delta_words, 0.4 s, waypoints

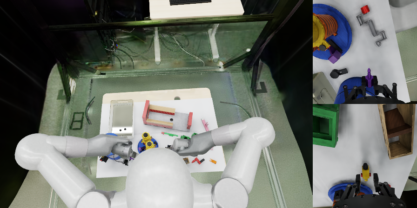R 43 1182 224, -26 96 0, -1 0 -100, 26. L -183 1134 194, 0 100 1, -24 1 -97, 14. Camera 1229, -2 90 43, 100 2 0

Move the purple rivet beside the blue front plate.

R right 0 tipaway 0 open 1 L left 3 down 69 near 7 tipnear 1 close 14
